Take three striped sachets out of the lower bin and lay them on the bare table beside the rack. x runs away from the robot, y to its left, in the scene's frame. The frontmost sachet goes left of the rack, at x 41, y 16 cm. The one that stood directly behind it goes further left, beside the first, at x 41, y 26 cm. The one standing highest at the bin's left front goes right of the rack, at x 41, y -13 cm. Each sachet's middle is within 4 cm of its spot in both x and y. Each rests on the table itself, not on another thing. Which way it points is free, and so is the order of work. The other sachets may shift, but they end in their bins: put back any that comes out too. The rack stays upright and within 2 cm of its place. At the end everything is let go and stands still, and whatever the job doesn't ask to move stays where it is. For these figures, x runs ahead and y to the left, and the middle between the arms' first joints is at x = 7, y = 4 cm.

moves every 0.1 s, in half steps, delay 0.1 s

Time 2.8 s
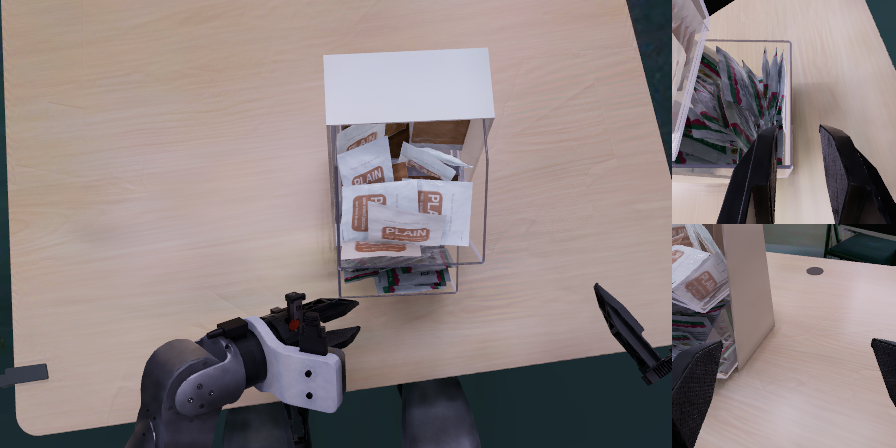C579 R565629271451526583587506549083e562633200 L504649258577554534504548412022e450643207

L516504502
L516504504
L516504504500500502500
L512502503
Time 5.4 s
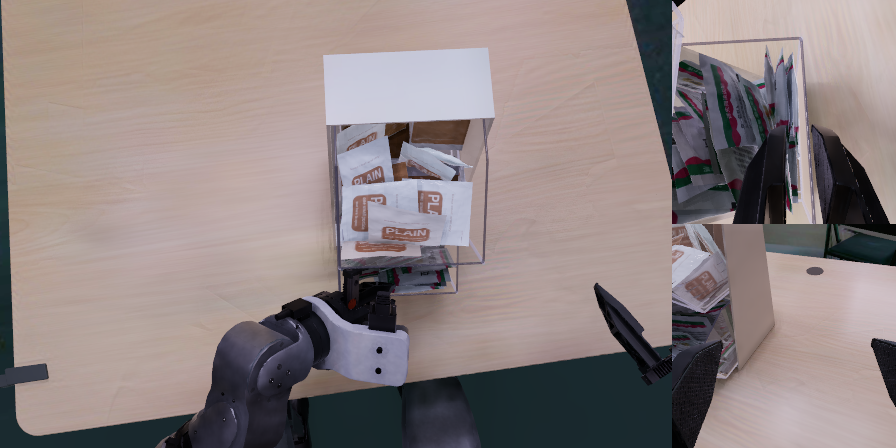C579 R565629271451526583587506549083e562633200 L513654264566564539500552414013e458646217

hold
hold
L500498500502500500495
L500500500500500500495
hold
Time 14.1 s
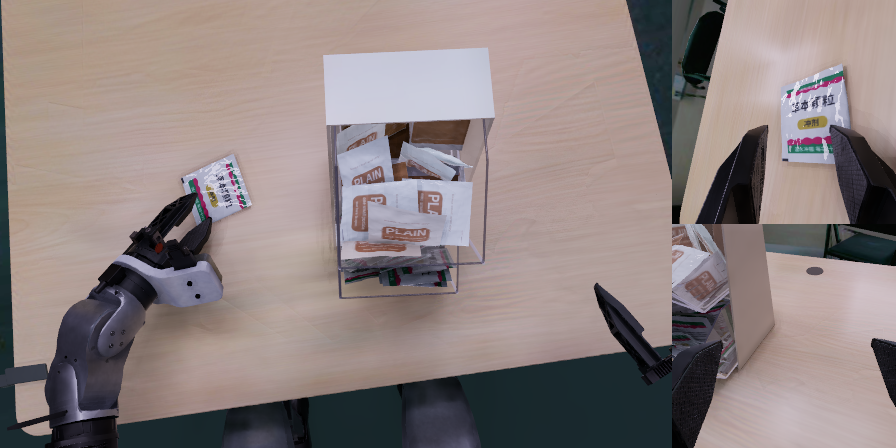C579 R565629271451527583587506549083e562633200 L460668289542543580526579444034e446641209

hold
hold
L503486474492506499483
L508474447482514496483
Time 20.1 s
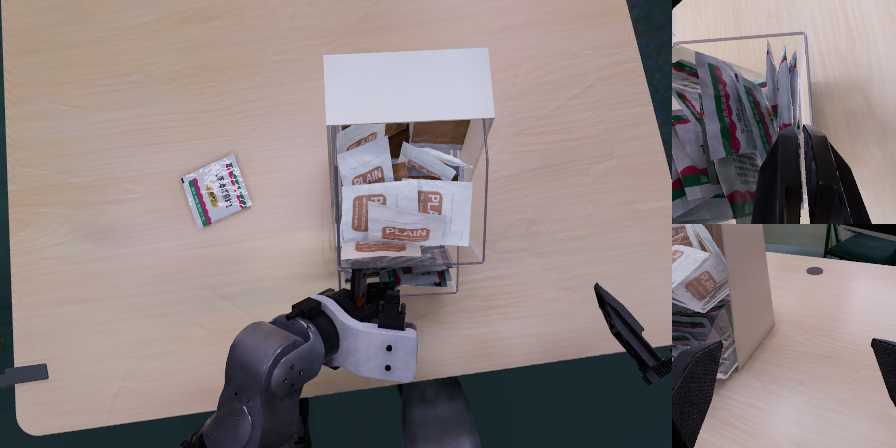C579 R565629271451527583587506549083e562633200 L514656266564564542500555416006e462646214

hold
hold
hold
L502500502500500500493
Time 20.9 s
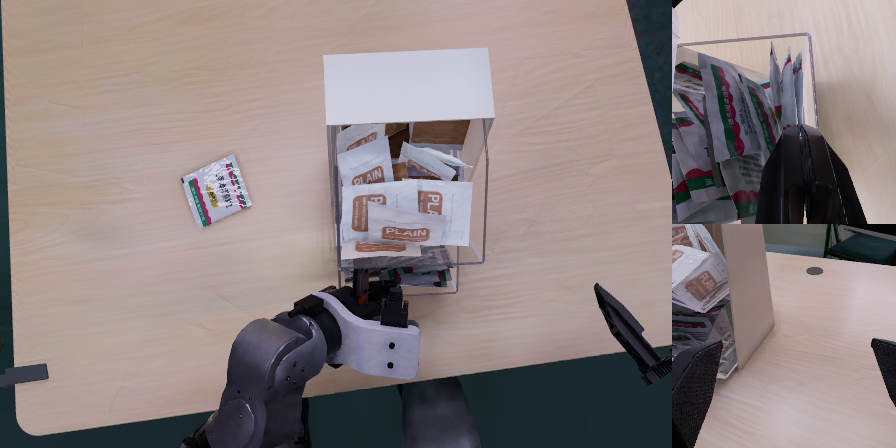C579 R565629271451527583587506549083e562633200 L514656267563565542499555417000e463647215

L500502496
L501502494
L500504496
L500506502
L498506502
L498506500
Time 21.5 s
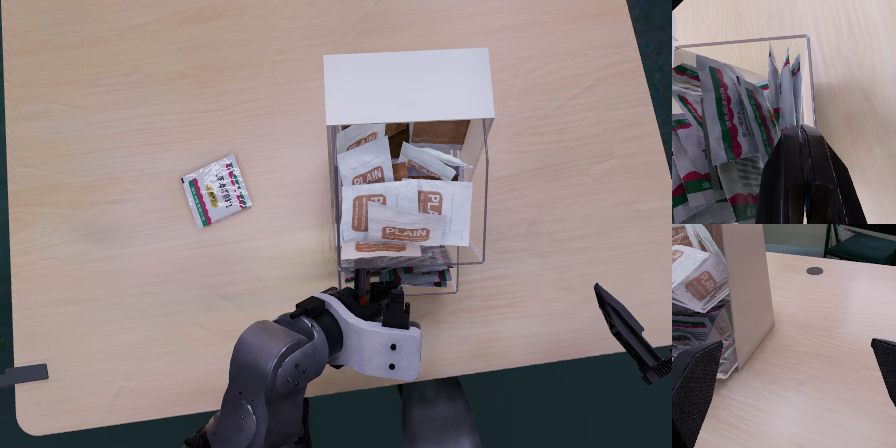C579 R565629271451527583587506549083e562633200 L515656266563565542499555417000e463647215

L498502502500500500514
L498500504500500500508
L498498504500500500505
hold
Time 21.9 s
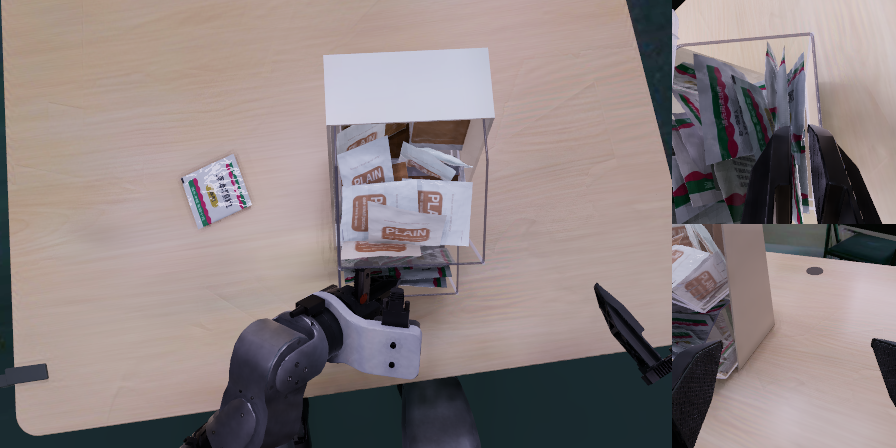C579 R565629271451527583587506549083e562633200 L515656267563564543499556417008e463646215

hold
hold
L500506504
L499510508500498502500
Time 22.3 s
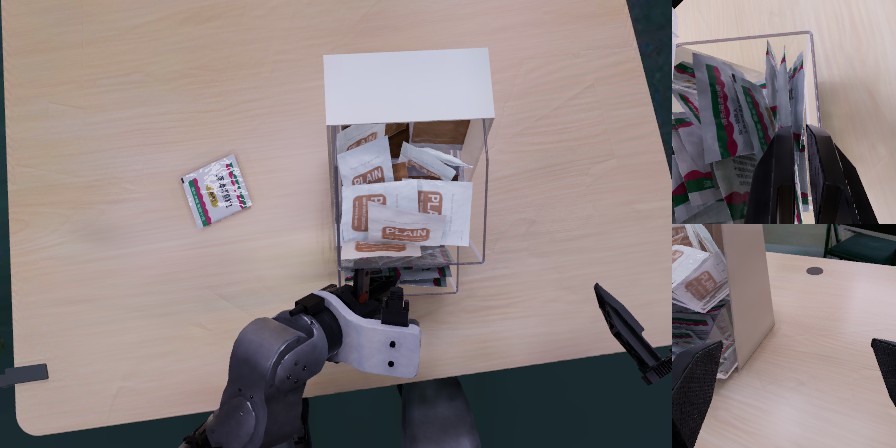C579 R565629271451527583587506549083e562633200 L515656267563565543499556417007e463646215

L501512510502498504500
L499516510
L499512506
L498510504
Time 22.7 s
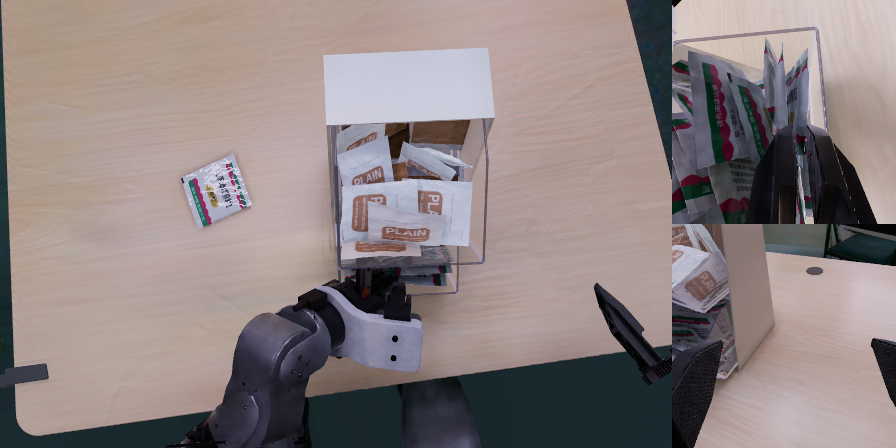C579 R565629271451527583587506549083e562633200 L515657269563564544499557418006e463646216

L496506502500498502494
L498506500500498502494
L498504500
hold
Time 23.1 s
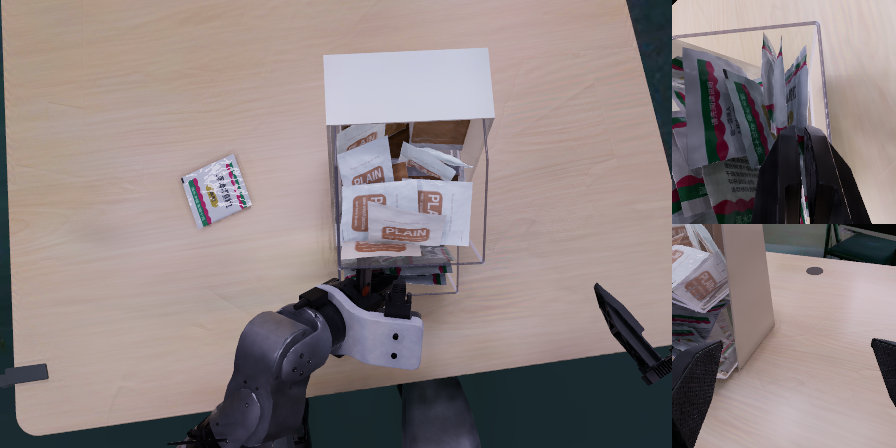C579 R566629271451527583587506549083e562633200 L515658269562565544499556417002e463646216

hold
L497492490500504496499
L494480481501506492499
L493468473500512484499
L493460469500516478499
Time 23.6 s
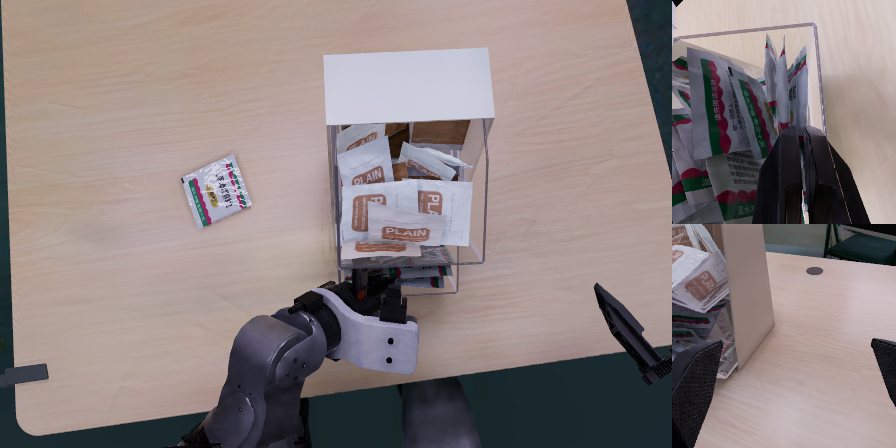C579 R566629271451527583587506549083e562633200 L514657267564563543499557418002e462646214

L492456467499520472499
L492452465498522468499
L488448464496524465499
L482444464496524463499
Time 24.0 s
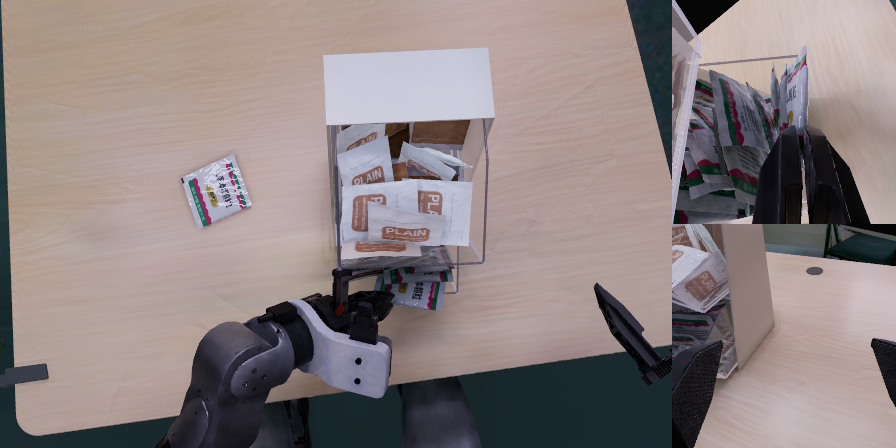C579 R566629271451527583587506549083e562633200 L512651262577553535499555417002e457645211

L466438464492524463499
L454432465490522465499
L464450476493514475499
L483470488498506486499
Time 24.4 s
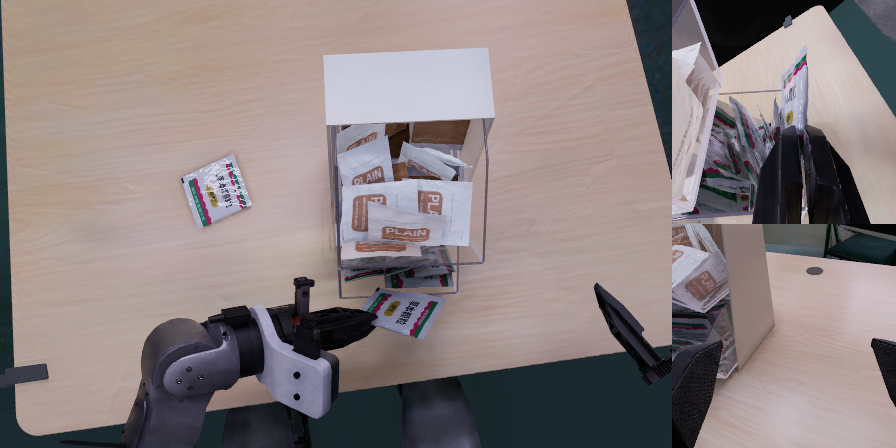C579 R566629271451527583587506549083e562633200 L508643257589540522499551414002e452644209

L496490496
L498496498
L498496498
hold
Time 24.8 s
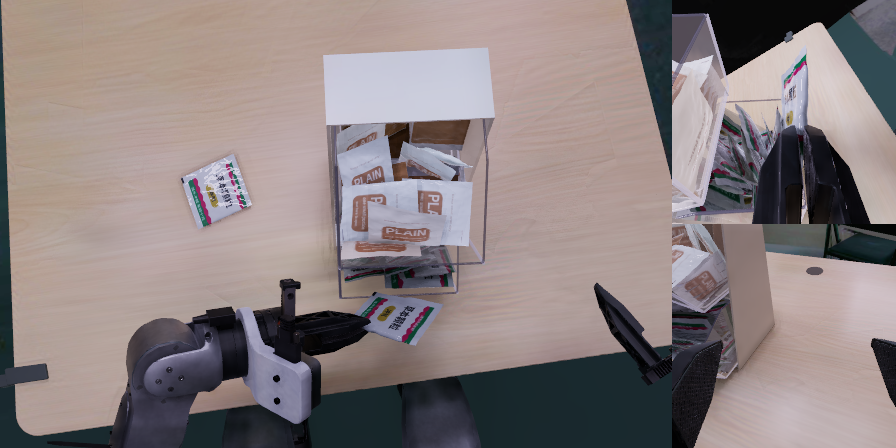C579 R566629271451527583587506549083e562633200 L506640256592535520500550413002e451643208

hold
hold
hold
hold
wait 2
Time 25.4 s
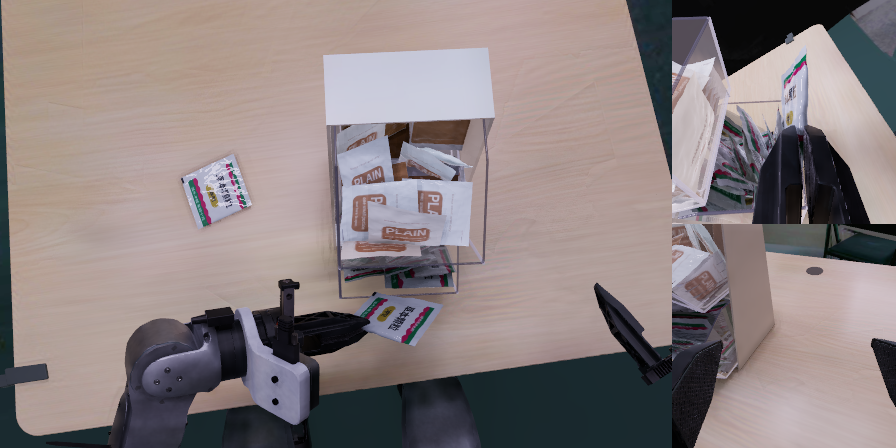C579 R566629271451527583587506549083e562633200 L506639256592534520500550414002e451643208

hold
L471498489500498502499
L444494480500496504499
L426488476
L422488491505488507499e449458456
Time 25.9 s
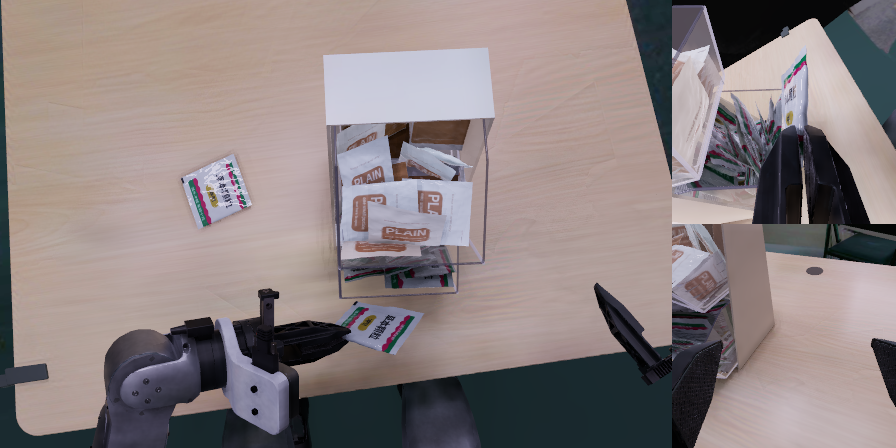C579 R566629271451527583587506549083e562633200 L501640254591536520500549413002e449642205

L417494503509478513499e449452452
L429498506509478513499
L432498518511476511499
L425506526510474515499
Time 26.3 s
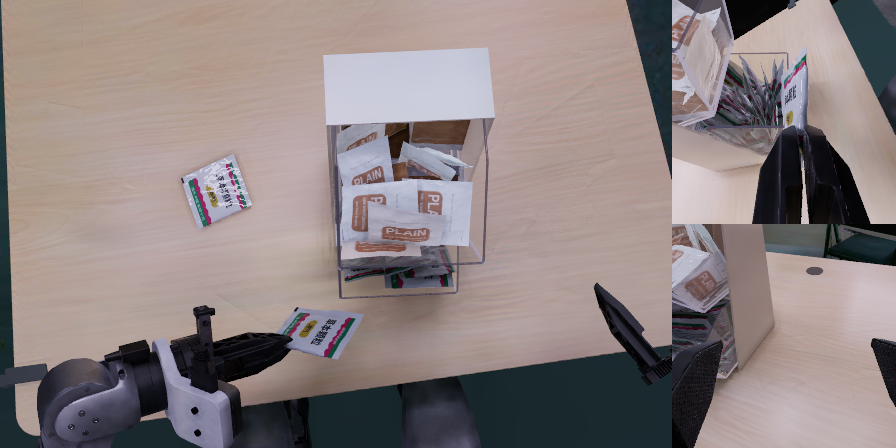C579 R566629271451527583587506549083e562633200 L488639252586542529505550414002e441635196

L429512524506474517499e482474478
L428516528508474517499e484476480
L426520532508474519499
L432518533508476515499
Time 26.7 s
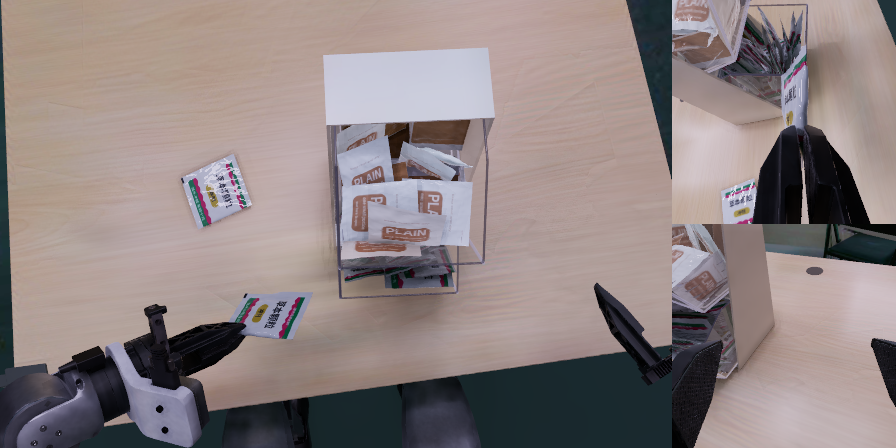C579 R566629271451527583587506549083e562633200 L476641255577548543512555418002e439631192

L430524534508474519499
L425528538510472521499
L434528535508474519499
L431530537508474519499
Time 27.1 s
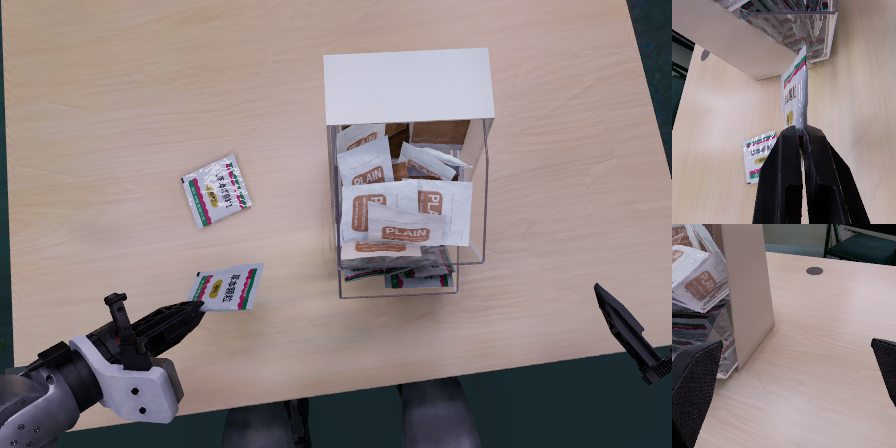C579 R566629271451527583587506549083e562633200 L467644260567552554517560422002e439631192

L429530542510472519499
L437528539508474517499
L437532539508474517499
L435534543510472519499
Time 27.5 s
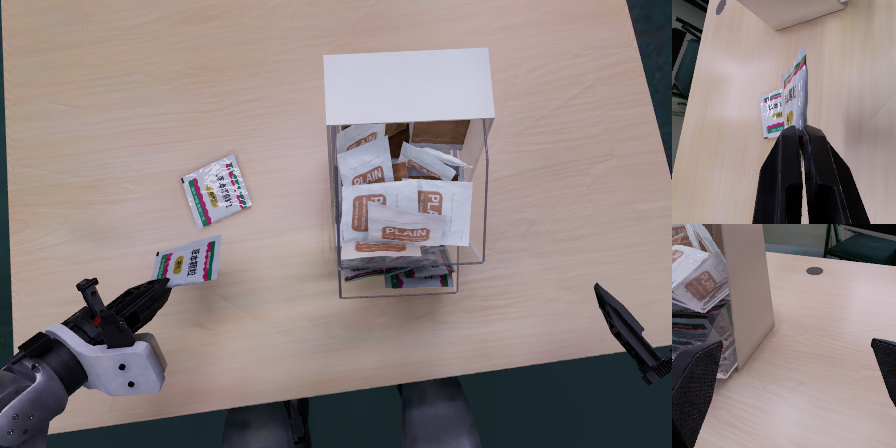C579 R566629271451527583587506549083e562633200 L457649266553555565521566428002e440632193

L441532538508476517499
L443536538508474519499
L441540544510472519499
L449538539508476517499
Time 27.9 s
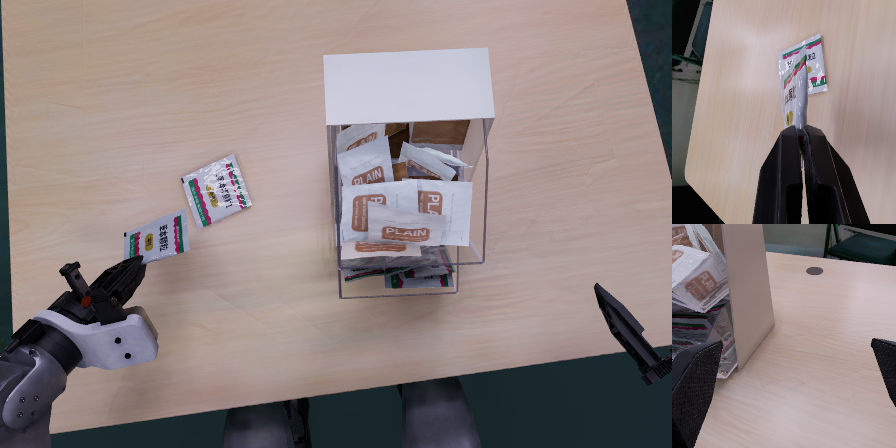C579 R566629271451527583587506549083e562633200 L447655273536555575525572436002e441635196

L454540535506480515499
L460538532505484513499
L462536530505486511499
L467532524503488510499
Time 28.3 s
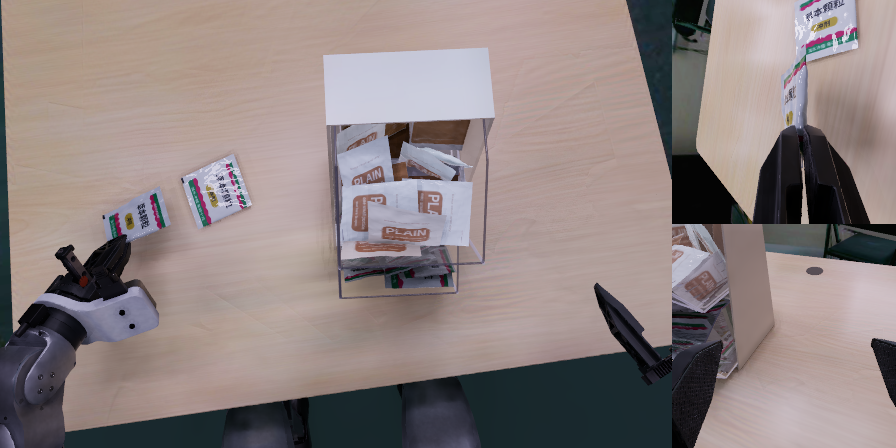C579 R566629271451527583587506549083e562633200 L441660279524554581526577441002e442637199

L478522516503492506499
L484518514502496504499
L486516515
L486516515
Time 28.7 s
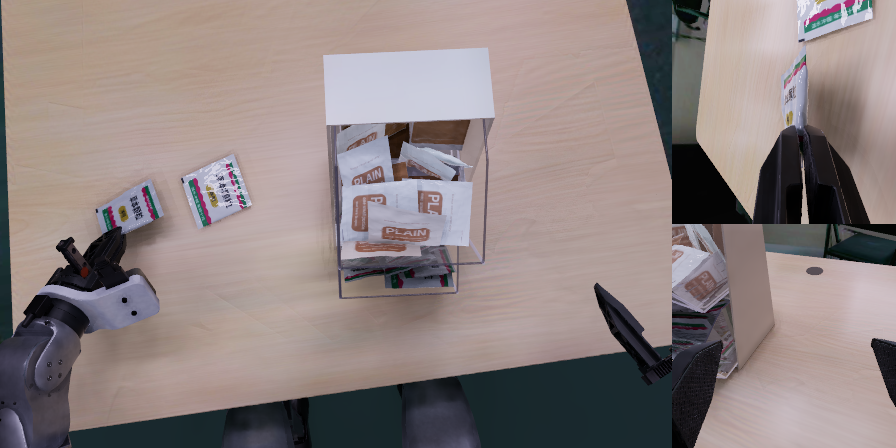C579 R566629271451527583587506549083e562633200 L438665282519553583526578444002e442638202

L487514511
L487512511
L487510511
L487512511502498504499
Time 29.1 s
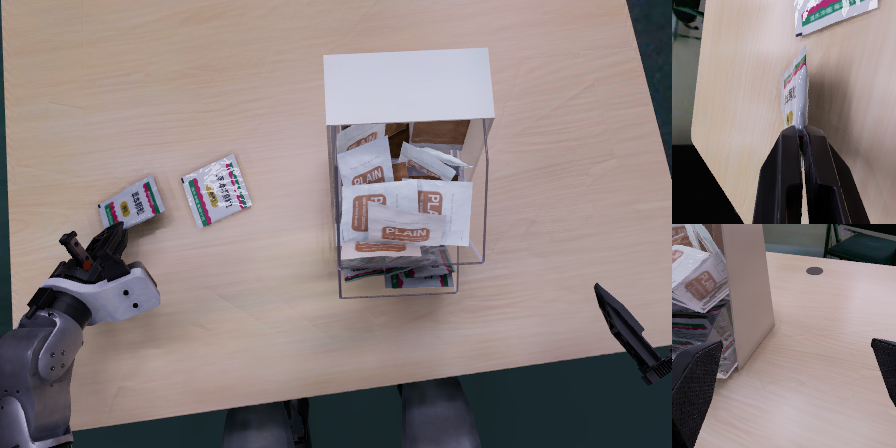C579 R566629271451527583587506549083e562633200 L437668284519553582526578443002e442638204

L487508509502498504534
L490506503500498504534
L492500501502498502524
L492496503502498502506
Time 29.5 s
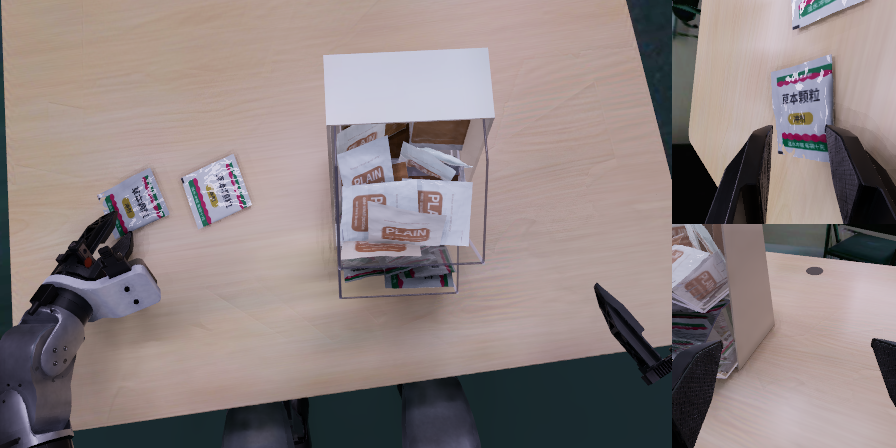C579 R566629271451527583587506549083e562633200 L437669285518553583526578444031e442638205

L494496503
L492498501
L494498501
L494496503
L494496503
L494498501
L494498501
L494496503
L494496503
L494496503
L494496503
L494496503
L494496503
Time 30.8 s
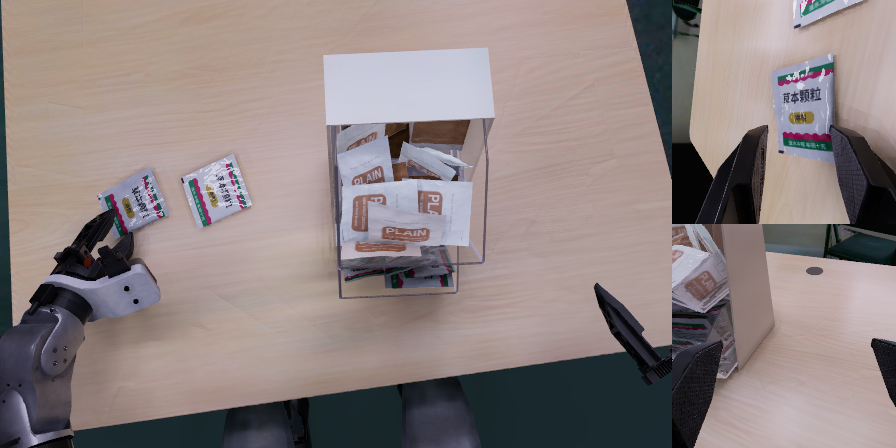C579 R566629271451527583587506549083e562633200 L436669285518553583526579444034e442638206

L494498501
L496498500
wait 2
L519478472497508490484
L541454444492514479484
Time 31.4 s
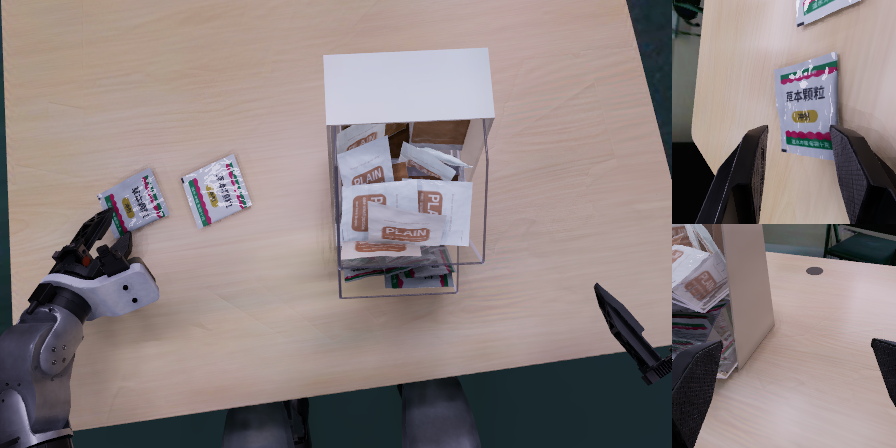C579 R566629271451527583587506549083e562633200 L436669285518553583526578444032e442638205

L561442442491518473491
L569442459495516473500
L568456471495514477500
L572464472493512477500
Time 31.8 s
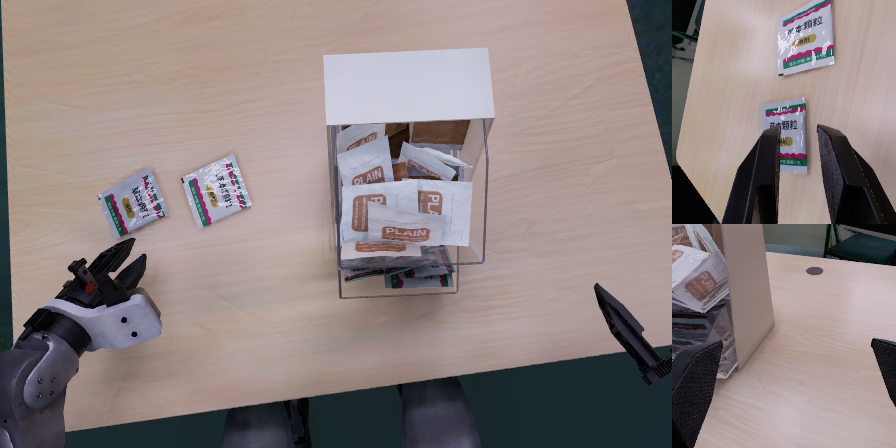C579 R566629271451527583587506549083e562633200 L444662277531555578530572437019e442637198

L576466472493512477500
L575470474493514477500
L577474476491514477500
L581476477491514475500
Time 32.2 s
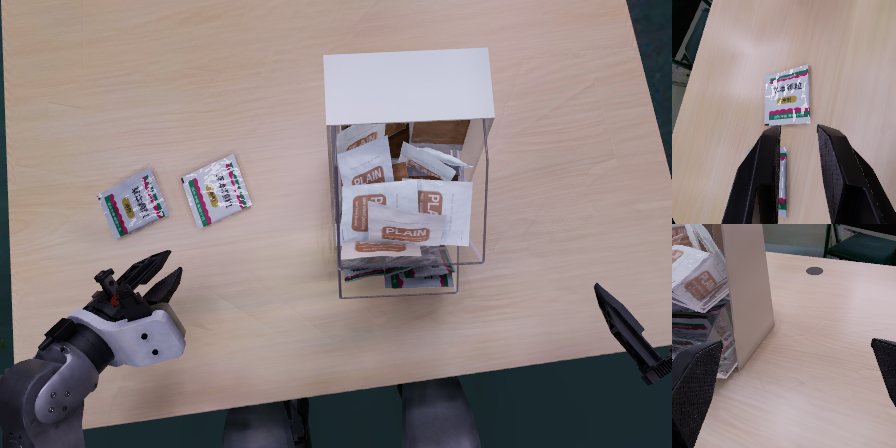C579 R566629271451527583587506549083e562633200 L457656272545553572534565432019e445637195

L581480477489514475500
L583480479489514477500
L587482480489514477500
L585482481491514477500
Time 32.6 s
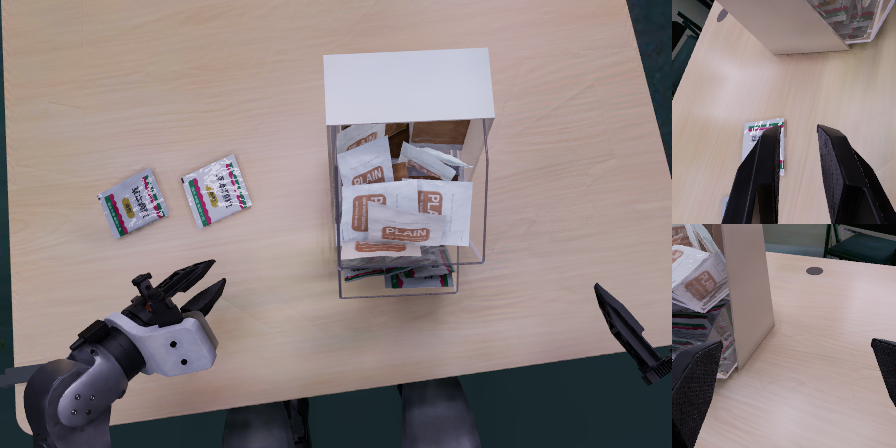C579 R566629271451527583587506549083e562633200 L470652269557550566536557426019e448639195

L584486483491516477500
L584488487490516479500
L582488487490514479500
L558494488492510485500
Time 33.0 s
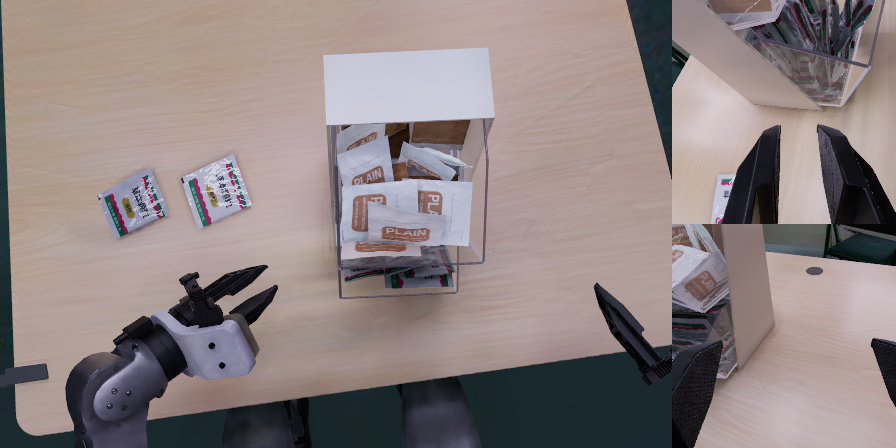C579 R566629271451527583587506549083e562633200 L484649267568544559537548421019e451641197

L549498493495506491500
L545500497496506496500
L544500499498504496500
L538502498
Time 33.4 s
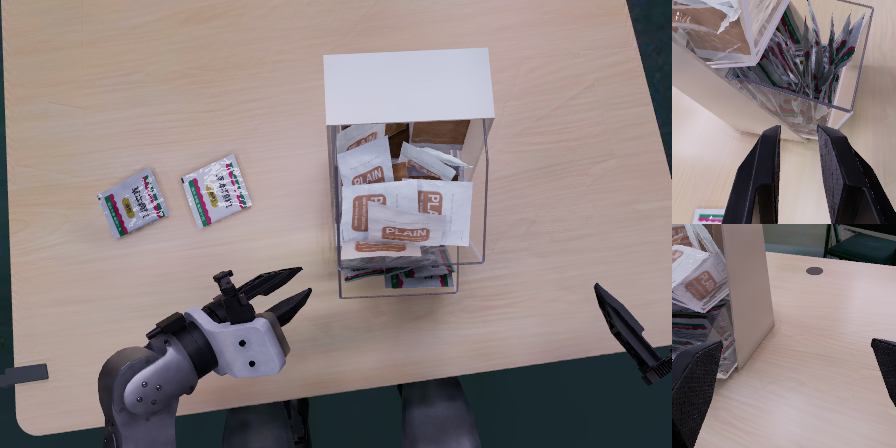C579 R566629271451527583587506549083e562633200 L491648267572542555537545418019e454643199

L534500498498502496500
L530500497
L527500497
L526498499498504498500
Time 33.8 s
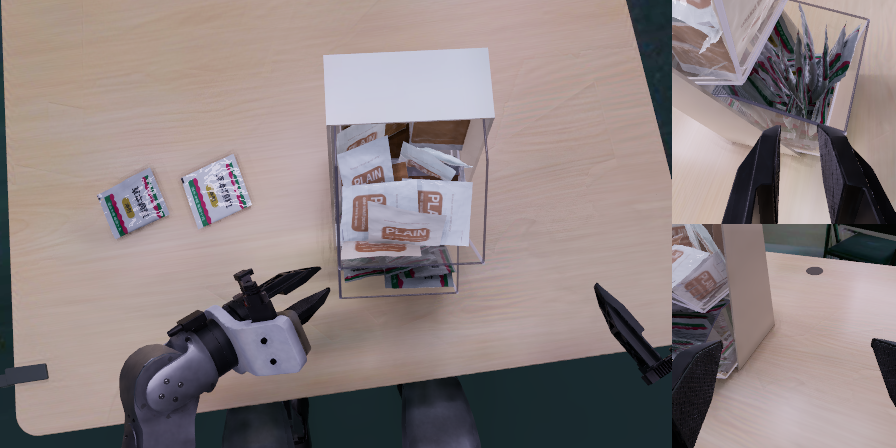C579 R566629271451527583587506549083e562633200 L495649267573542554537544418019e456644200

L526498499
L523498497
L517500494e518504498
L513498495e516504498
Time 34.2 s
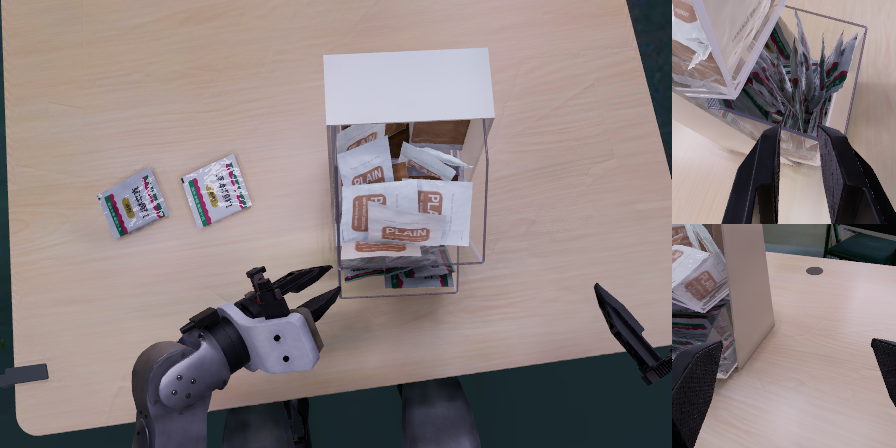C579 R566629271451527583587506549083e562633200 L498649267573542554536543417019e457644201

L510498497
L506502497
L509500495
L509500495
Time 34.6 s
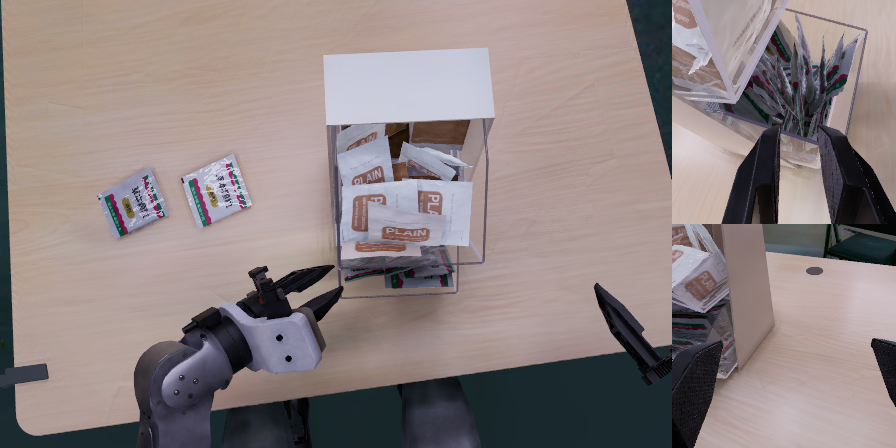C579 R566629271451527583587506549083e562633200 L499648268573542554536543417019e458645201

L509500495
L509500495
L509500495
L509500495
L509500495
L509500495
L508500497
L504500498
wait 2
